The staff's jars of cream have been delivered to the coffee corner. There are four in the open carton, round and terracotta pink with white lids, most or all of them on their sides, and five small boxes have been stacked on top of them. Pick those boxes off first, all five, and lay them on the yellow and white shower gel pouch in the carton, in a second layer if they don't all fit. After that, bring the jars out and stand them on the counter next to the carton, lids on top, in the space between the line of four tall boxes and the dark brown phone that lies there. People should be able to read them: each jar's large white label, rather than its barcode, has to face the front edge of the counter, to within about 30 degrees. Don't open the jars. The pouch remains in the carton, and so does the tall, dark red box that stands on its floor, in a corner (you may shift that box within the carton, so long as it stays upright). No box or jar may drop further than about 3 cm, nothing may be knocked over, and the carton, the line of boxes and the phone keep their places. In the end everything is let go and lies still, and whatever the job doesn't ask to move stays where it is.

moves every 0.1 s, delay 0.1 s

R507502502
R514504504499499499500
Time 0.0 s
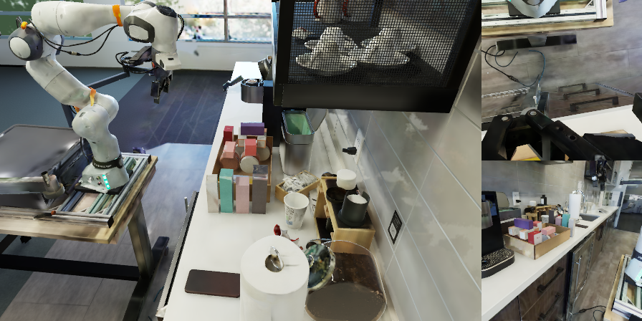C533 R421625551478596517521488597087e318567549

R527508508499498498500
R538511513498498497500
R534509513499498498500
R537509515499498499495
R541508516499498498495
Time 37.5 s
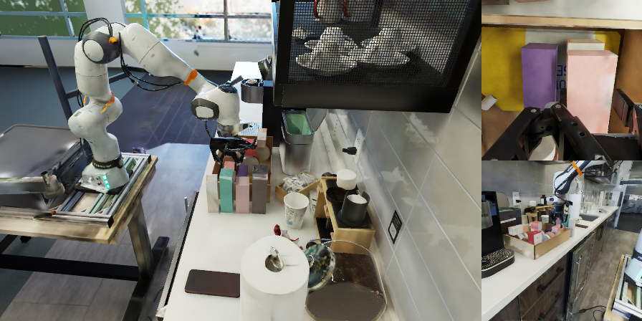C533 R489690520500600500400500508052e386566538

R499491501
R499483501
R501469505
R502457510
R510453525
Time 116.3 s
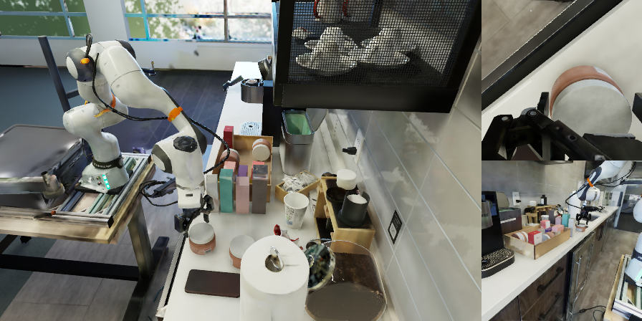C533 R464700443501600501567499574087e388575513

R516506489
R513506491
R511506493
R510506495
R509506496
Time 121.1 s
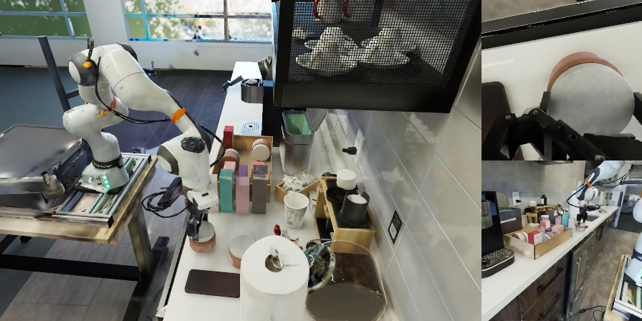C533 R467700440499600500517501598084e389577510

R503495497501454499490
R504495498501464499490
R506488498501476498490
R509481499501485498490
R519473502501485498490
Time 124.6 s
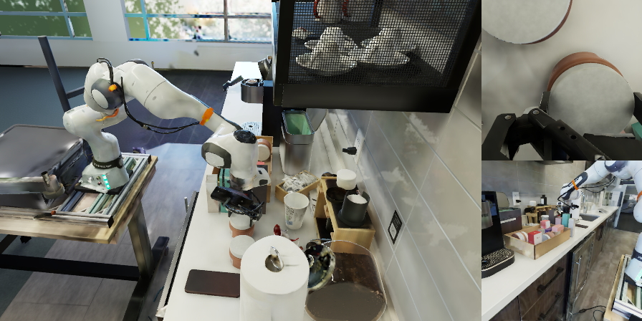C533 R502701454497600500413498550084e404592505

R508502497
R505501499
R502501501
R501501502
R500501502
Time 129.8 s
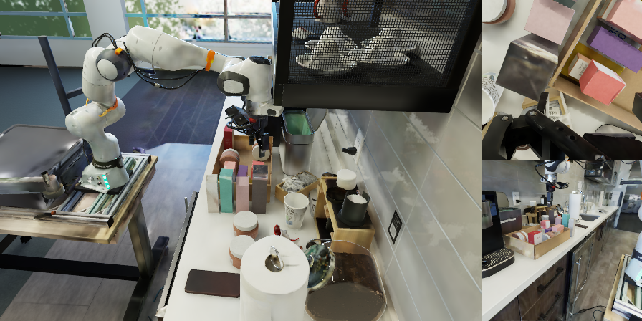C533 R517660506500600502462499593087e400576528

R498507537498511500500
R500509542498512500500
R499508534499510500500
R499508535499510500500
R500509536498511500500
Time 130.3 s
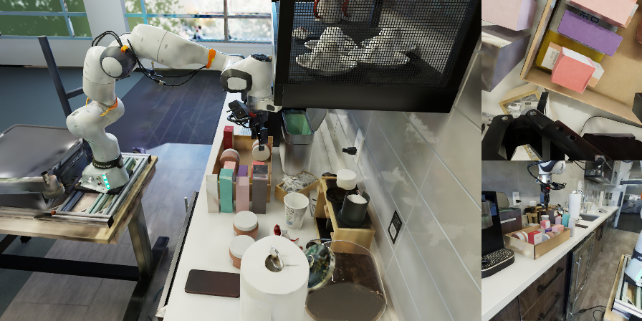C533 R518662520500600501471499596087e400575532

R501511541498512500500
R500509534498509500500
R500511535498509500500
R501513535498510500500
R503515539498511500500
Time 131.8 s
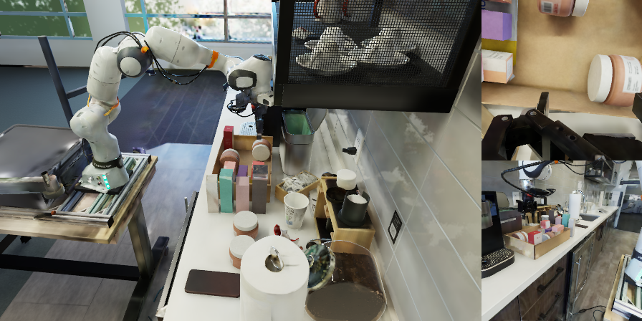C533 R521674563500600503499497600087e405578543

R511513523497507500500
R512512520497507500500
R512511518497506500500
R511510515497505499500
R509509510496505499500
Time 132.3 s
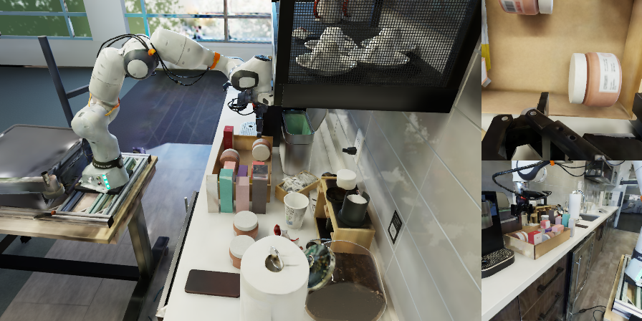C533 R522677573499600503505497600087e408580546

R509508507496504499500
R508508506496504500500
R508508506497503500500
R508508506497503500500
R508508506497503500500
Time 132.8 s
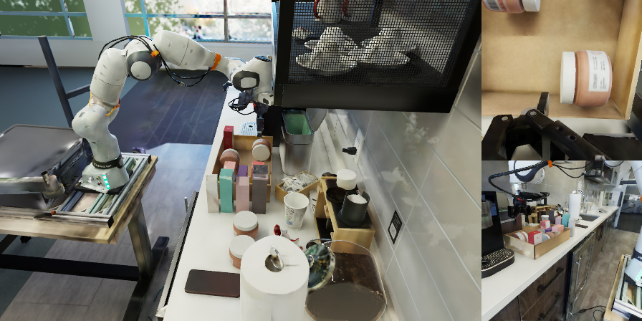C533 R523679576499600503507497600087e410582547

R508507504497503500500
R507506502496503500500
R506505500496503500500
R505505499496503500500
R505504498496502500500
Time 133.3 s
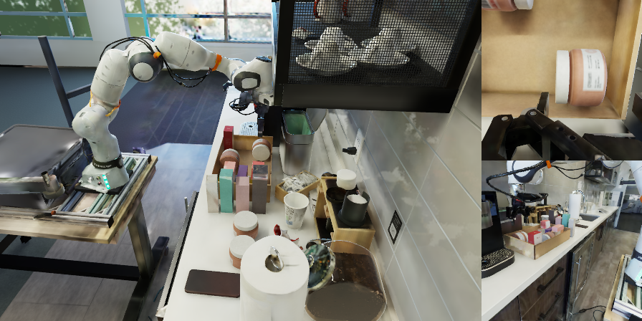C533 R524680578499600503508497600087e411583548

R505504498496502500500
R504504498497502500500
R502503499
hold
R499500498
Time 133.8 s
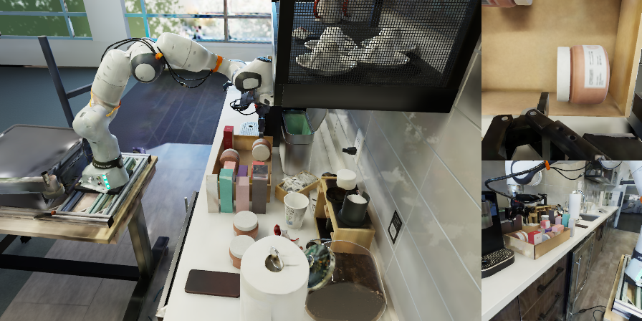C533 R526681578500600500510500600087e412584549

R498499498
R498498499
R498499500
R498499500
hold
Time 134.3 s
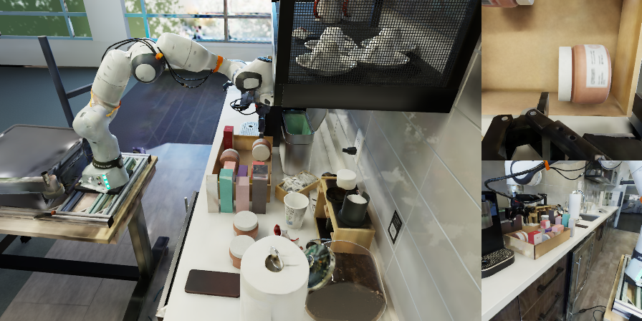C533 R526681578500600500510500600087e413585549

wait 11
R498505500
R498511501
R499521501
R500530501
R504536501
R506541500
R508537499
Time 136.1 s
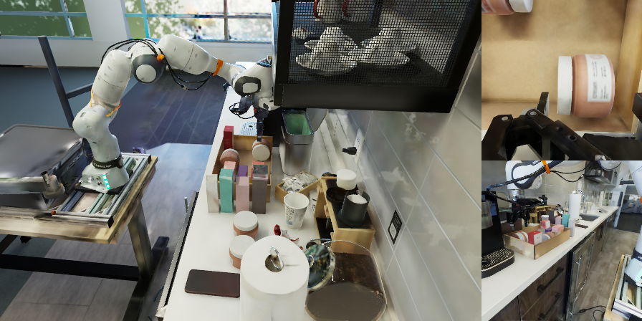C533 R523687578498600500509500600087e413585549

R508532499
R508522499
R508514499500501497500
R508510499499501497460
R508509499499501497460
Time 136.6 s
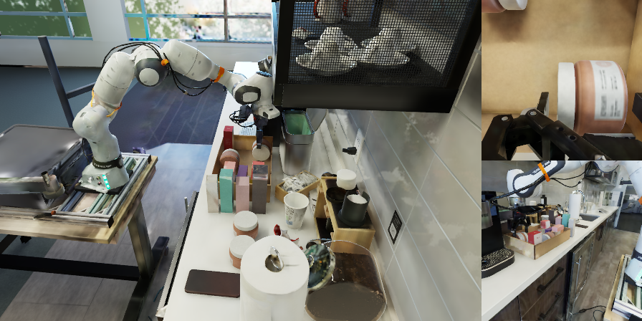C533 R523696578497600501509500600086e416588548

R508509500499501497460
R508509500499501497460
R508509499500501498460
R508509499500501498460
R506501498500501498460
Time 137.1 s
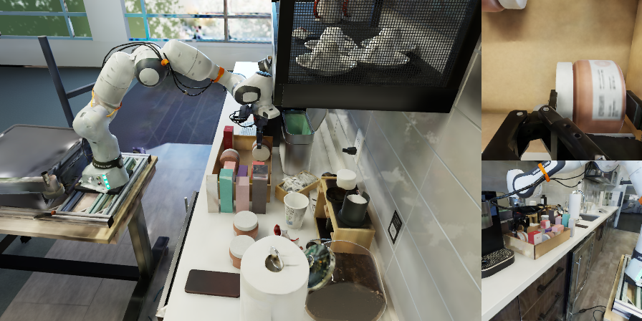C533 R523696578498600500509500600070e415588548

R504493497
R499477490498500497490
R494462483497500497490
R486450466494498497490
R477443452491495497490
R474448447490494498490
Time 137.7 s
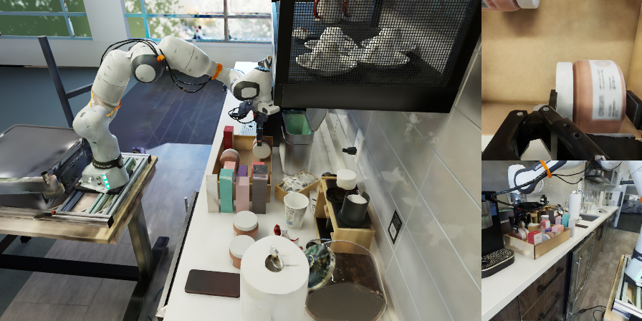C533 R523688574500600497509503600070e412584548

R473457447490494498490
R474465451491494499490
R479476465493495499490
R481477467494495500490
R481475466493494499490
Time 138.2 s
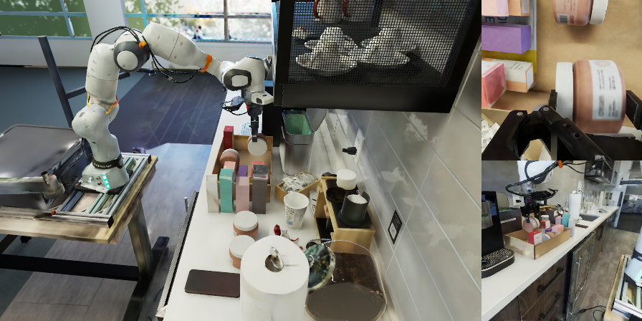C533 R516675557503599487504513599070e401574546

R481472461492494499490
R484475468494495499490
R484473467494495499490
R483472465493494499490
R482470460492493499490
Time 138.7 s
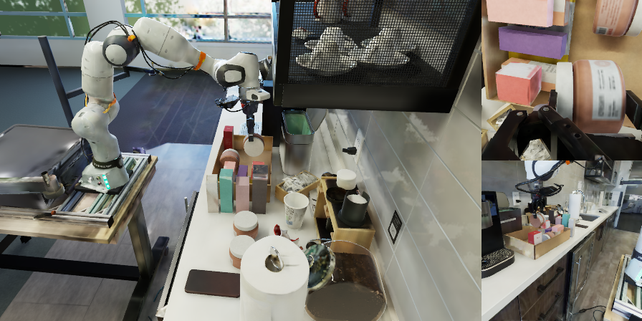C533 R512669545504598479500521598070e394570545

R484475468493495499490
R484475467493495499490
R483474466493494499490
R482472461492493498490
R485476468494494498490
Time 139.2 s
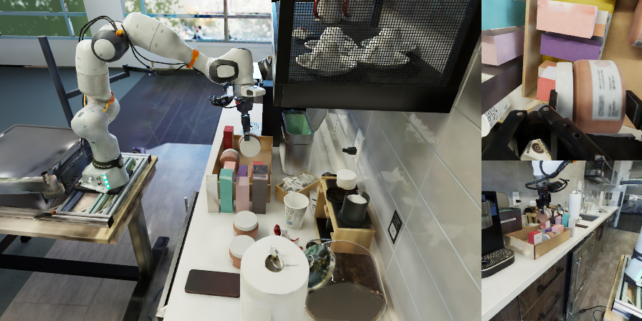C533 R507661532506596471496529596070e387566545

R486475467494494498490
R486475466493494498490
R486474461492493497490
R490478469494494497490
R489479467493494497490
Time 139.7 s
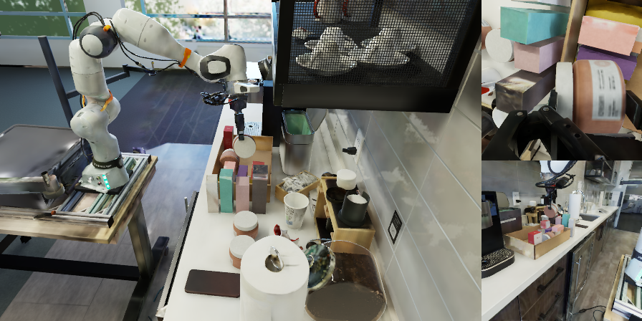C533 R501654519508593464492537593070e379563544

R489478465493493497490
R488477460492492497490
R490480468494493497490
R489481466493493497490
R489482465492493496490
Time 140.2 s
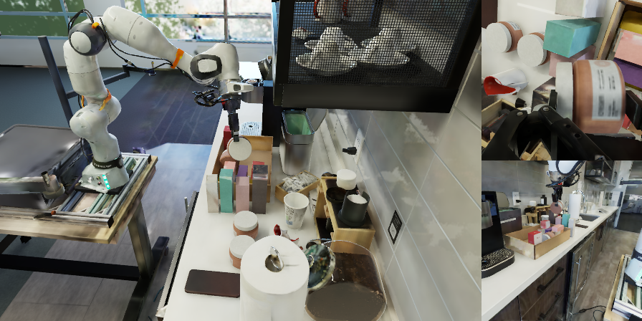C533 R496649506511590457488544589070e373561544

R487481460491492496490
R490484468493493497490
R489486466494493497490
R489488464493493497490
R488489458492492497490
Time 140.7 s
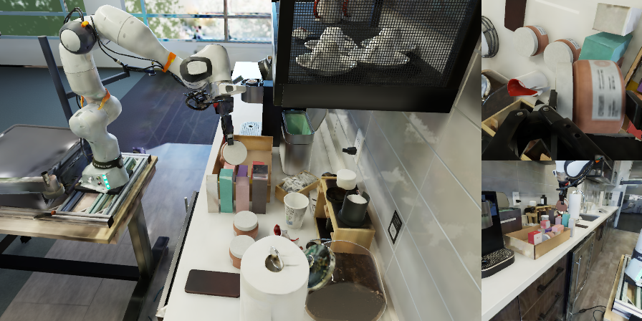C533 R491646493515585450485552584070e367560543

R490490467493494498490
R490494466493494498490
R490498465493493497490
R490501460492492497490
R492500468493493498490
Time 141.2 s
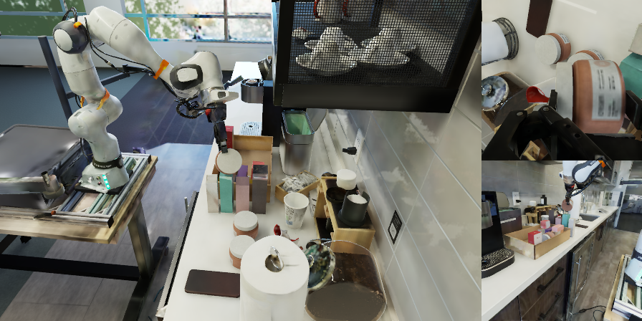C533 R487647479518581444482559579070e364560542

R492503468493494498490
R493505468493494497490
R493509464493493497490
R495507471495495497490
R497512471495496497490
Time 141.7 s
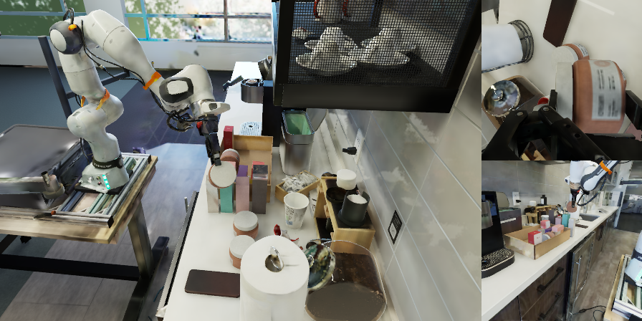C533 R481652465522576439478565573070e364560541

R499515470494496497490
R499520466494495496490
R501516472496496497490
R501519471496496497490
R502520471495496497490
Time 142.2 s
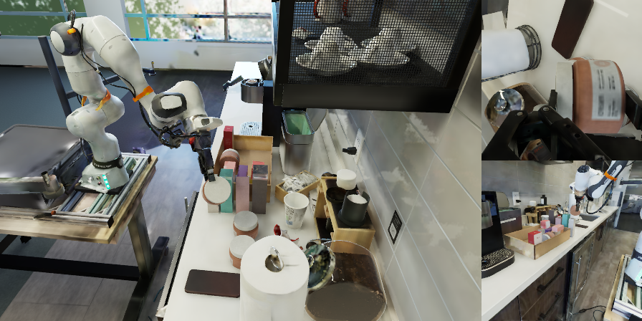C533 R477660455525572435476569568070e367561537

R502523467495496497490
R504518473496497497490
R506519470496497497490
R508520468495496496490
R508523464495496496490
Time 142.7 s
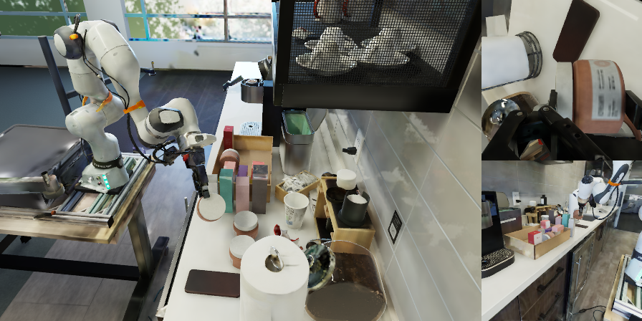C533 R473670446528568432474573563070e372563532

R508518470497496497490
R508521469497497497490
R509523469496496497490
R508527467496496497490
R508522472498497497490
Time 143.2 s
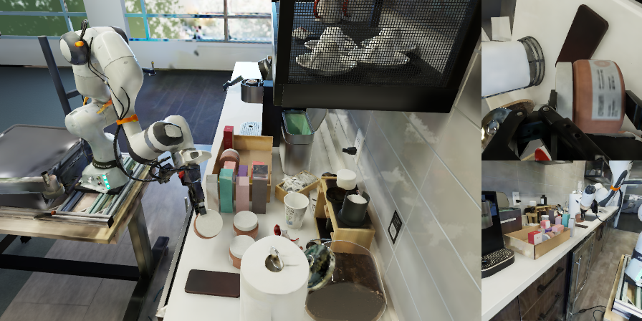C533 R471680436531563429473577557070e380566525

R509522475499497498490
R510520479499497498490
R510518482499497498490
R510516484499498497490
R510513486499498497490
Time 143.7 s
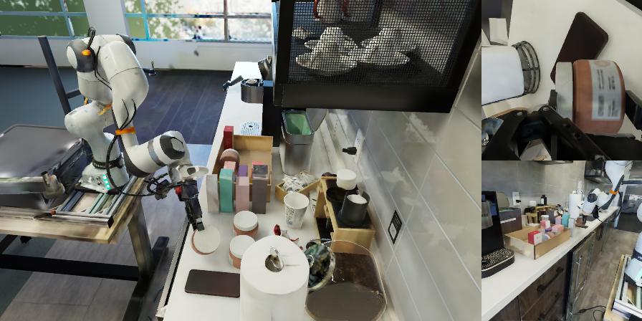C533 R469690429533562428472579555070e386571520

R511507489
R511504490
R511503491
R511503491
R510504491
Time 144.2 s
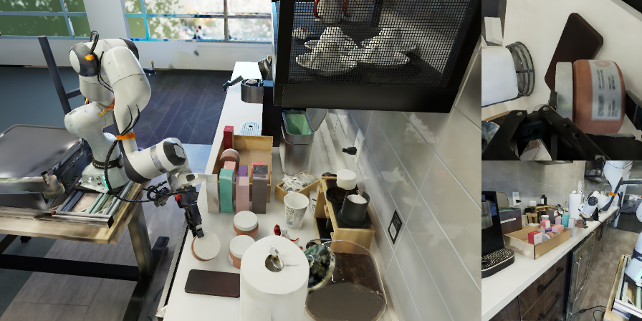C533 R469695427534562429473579555070e389573517

R510505490
R510503491
R510501492
R509501494
R509501494
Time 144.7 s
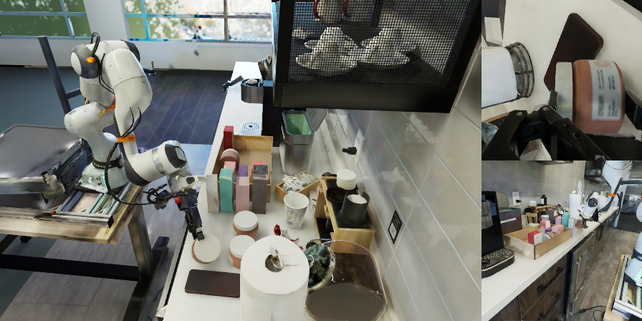C533 R469696426534561428473579555070e390574516

R508501495
R507501495
R505501497
R503500498
hold
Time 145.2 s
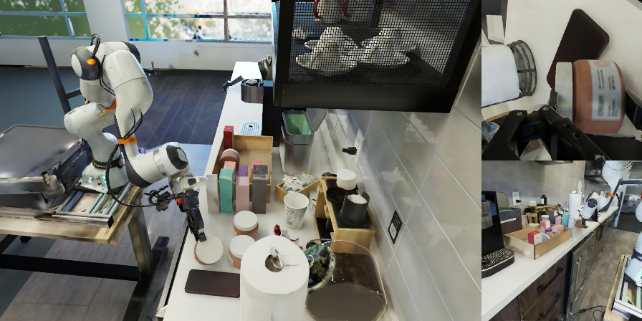C533 R471697425535560428474580554070e391575515

hold
hold
hold
R499500501501500501517
R499500501501500501517
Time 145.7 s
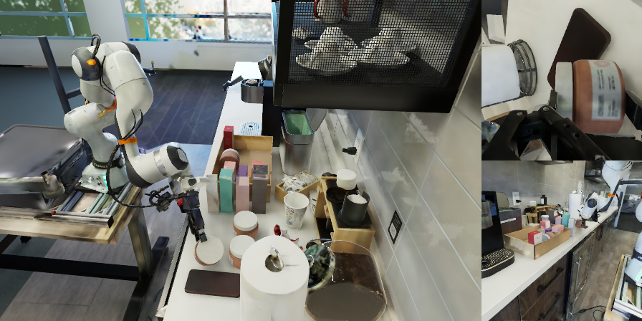C533 R471697424535560428474580554070e391575514

R499500501501500501517
R499500502501500501511
R499501502
R499500502
R499500501
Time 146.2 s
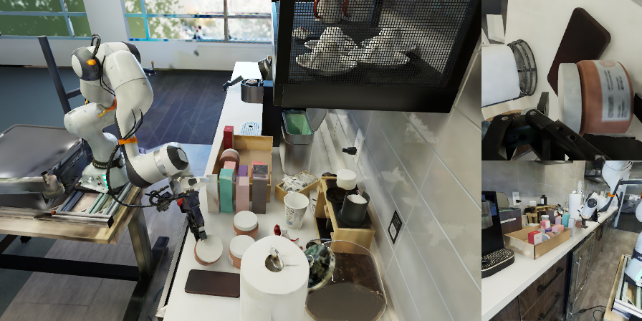C533 R472697425535560428474580554087e391575514

hold
hold
hold
hold
hold
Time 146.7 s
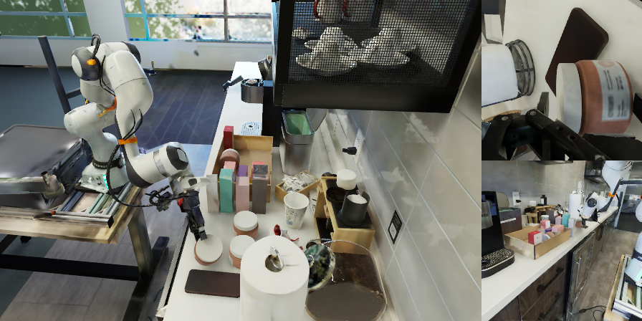C533 R471697425535561429473579555087e391575514

R498504503
R497509506
R494511513
R491512519
R490510524
R489505527
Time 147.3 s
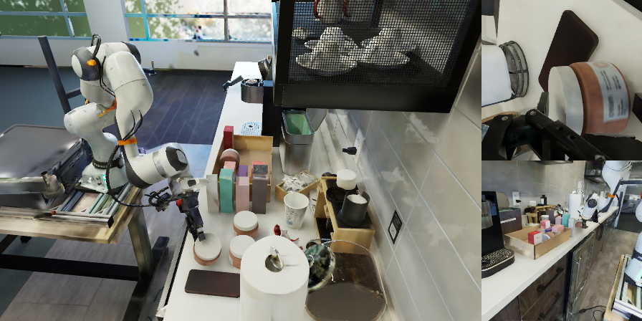C533 R469700427534563430472578556087e391575515

R488492531498501498500
R486481536498501497500
R484466546503504498500
R482456554507507499500
R482450561511508501500
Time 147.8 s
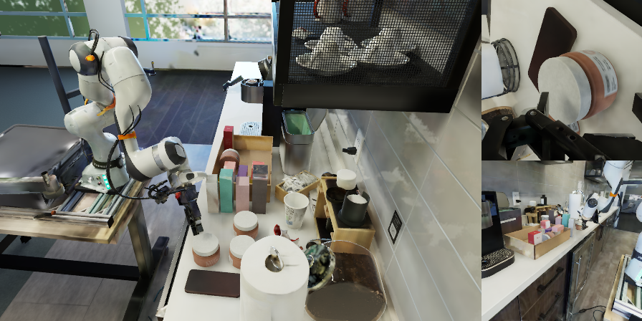C533 R467698437533565431473576559087e387571520

R482460549509506501500
R480463548510506502500
R479477537508505503500
R480477542510506504500
R482483537508505504500
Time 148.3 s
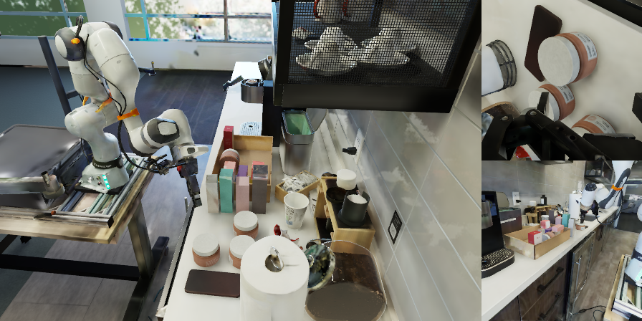C533 R466683453527574439479567571087e373563531

R481477544510506504500
R481482537507506505500
R481482541508506505500
R482483545509507506500
R482483549511507507500
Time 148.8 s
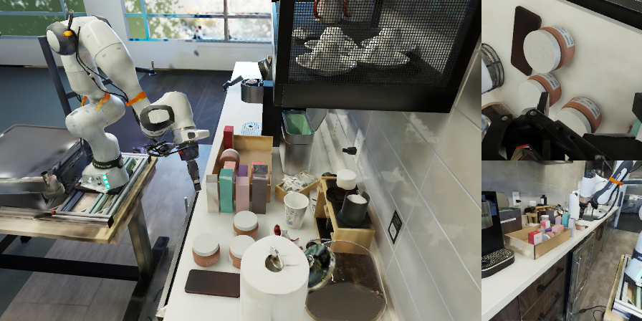C533 R465674465523582448483556581087e363560539

R484488541508506506500
R486490543509506506500
R487493545510506506500
R489493550512507507500
R490494540509505506500
